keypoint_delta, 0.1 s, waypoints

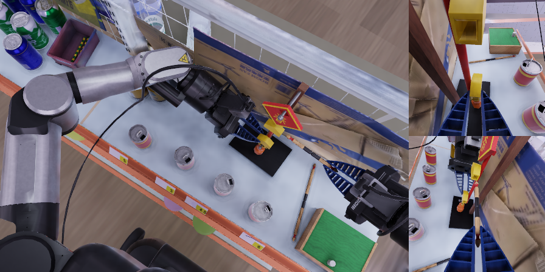R 270 622 120, -50 56 67, 58 -36 73, 8. L 134 722 220, 76 45 -47, -52 -1 -85, 16. Camera 843, 0 96 29, 100 0 0

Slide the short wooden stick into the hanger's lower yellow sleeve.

R508544511491504484483516474 L500500500505500507496500493
